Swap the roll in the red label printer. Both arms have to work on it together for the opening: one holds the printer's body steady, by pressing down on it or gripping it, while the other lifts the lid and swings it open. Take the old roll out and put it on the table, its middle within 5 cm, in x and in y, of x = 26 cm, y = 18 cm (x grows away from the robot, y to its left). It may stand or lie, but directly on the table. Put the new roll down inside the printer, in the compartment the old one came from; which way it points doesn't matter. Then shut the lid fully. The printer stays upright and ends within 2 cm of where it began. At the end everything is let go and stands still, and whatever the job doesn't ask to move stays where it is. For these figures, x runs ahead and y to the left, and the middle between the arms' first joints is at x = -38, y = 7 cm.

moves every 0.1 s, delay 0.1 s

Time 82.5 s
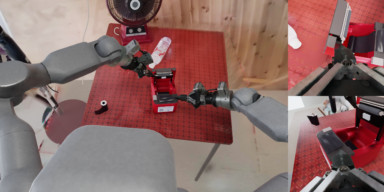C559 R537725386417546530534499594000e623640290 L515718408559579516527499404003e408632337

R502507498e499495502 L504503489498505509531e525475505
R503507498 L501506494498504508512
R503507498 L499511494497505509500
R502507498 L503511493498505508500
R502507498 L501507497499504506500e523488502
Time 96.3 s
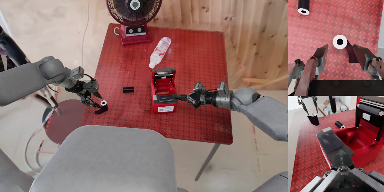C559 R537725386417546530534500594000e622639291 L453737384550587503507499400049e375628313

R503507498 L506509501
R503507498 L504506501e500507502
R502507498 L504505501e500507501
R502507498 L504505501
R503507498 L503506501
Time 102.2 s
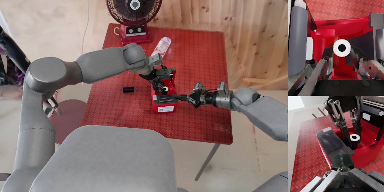C559 R537725386417546530534500594000e622639291 L529737400550587503508499400028e429635344

R502507498 L499505502
R502507498 L500502502
R503507498
R503507498
R502507498
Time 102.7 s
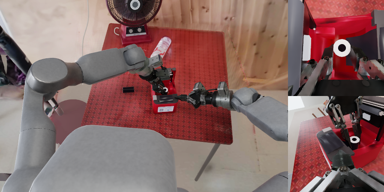C559 R537725386417546530534500594000e622639291 L529738400550587504508499400028e429636344

R502507498
R503507498
R503507498
R502507498 L500500500500499500514
R502507498 L500500500500499500511
R503507498 L500500498499500500508
R503507498
R502507498
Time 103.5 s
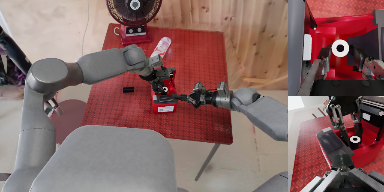C559 R537725386417546530534500594000e622639291 L529738400550587504509499400038e429636344

R502507498
R503507498
R503507498 L495490500
R503507498 L491480499
R502507498 L486467500
R502507498 L485461498
R503507498 L485462499
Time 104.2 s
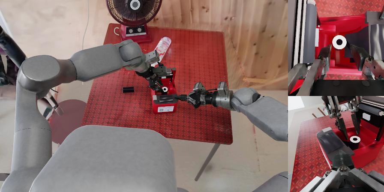C559 R537725386417546530534500594000e622639291 L524728400549587504509499400038e424631342

R503507498 L487466498
R502507498 L493481498
R502507498 L499493499
R503507498 L501500497
R503507498 L500500498
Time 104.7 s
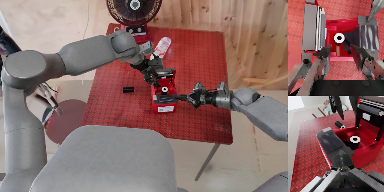C559 R537725386417546530534500594000e622639291 L520719400550587504509499400038e419625340

R503507498
R502507498
R502507498
R503507498
R503507498
R503507498
R502507498 L485497501501498498462
R502507498 L471494502501495495462
R503507498 L477495503501496496474
R503507498 L480495502501496497493
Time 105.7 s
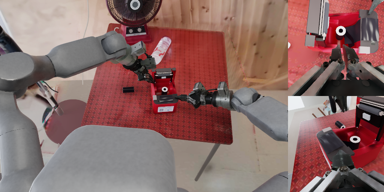C559 R537725386417546530534500594000e622639291 L513718401552585507513500401003e411624338

R502507498 L475492503501495495500e473495487
R502507498 L464491508501493494500e466497483
R503507498 L478496505501496497500
R503507498 L493498515501496496500
R502507498 L500496529502494494500
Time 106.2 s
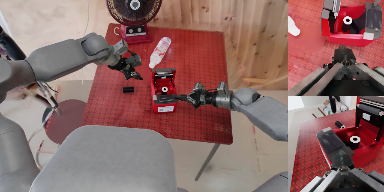C559 R537725386417546530534500594000e622639291 L502715403558581512521500402000e400624333

R503507498 L496496537502492494500
R503507498 L504498536501493495500
R502507498 L513499536501494495500
R502507498 L515500532502494495500
R503507498 L521503521501496497500
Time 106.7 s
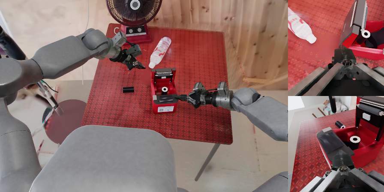C559 R537725386417546530534500594000e622639291 L505714419564574521531499405000e405629336

R503507498 L530506510
R502507498 L527504503
R502507498 L515502493
R503507498 L509501484
R503507498 L509499474
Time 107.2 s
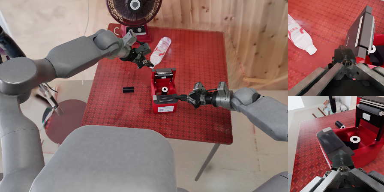C559 R537725386417546530534500594000e622639291 L515716421564573523534500406000e411632339

R503507498 L506496474
R502507498 L505498471
R502507498 L506502467
R503507498 L506507466
R503507498 L506511467
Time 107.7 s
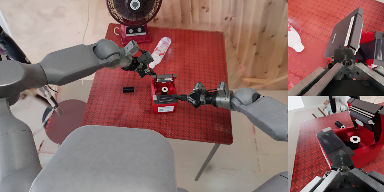C559 R537725386417546530534500594000e622639291 L517716409564573524534500406000e404631336

R502507498 L505515472
R503507498 L503517476
R503507498 L501513484
R502507498 L500513488
R503507498 L500512491
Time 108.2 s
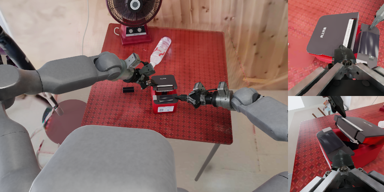C559 R537725386417546530534500594000e622639291 L519721398565573523533500406000e400633334

R503507498 L500513491
R502507498 L499509495
R502507498 L499508497e503497501
R503507498 L499509498e503497501
R503507498 L499510498
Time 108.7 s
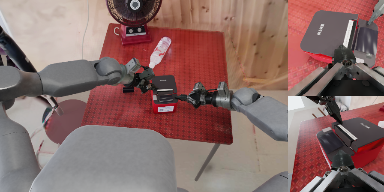C559 R537725386417546530534500594000e622639291 L519725396565573522534499406000e400634334

R503507498 L499509498
R503507498 L499510498
R502507498 L499508498
R503507498 L499505499
R503507498 L499504499
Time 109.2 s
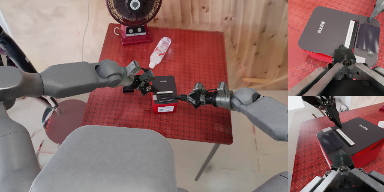C559 R537725386417546530534500594000e623639290 L519727395565572523533499406000e400633334

R503507498 L499504499
R503507498 L499504499
R502507498 L499504499
R502507498 L499504499
R503507498 L499504499
R509493498 L493490498
R516480499 L486477498
R527470502500501500540 L475467499500500500540
R533466505501501500540 L469465500501500499540
R540470507501501500540 L465469499501500499540
R541472508502501500540 L464472497501500500540
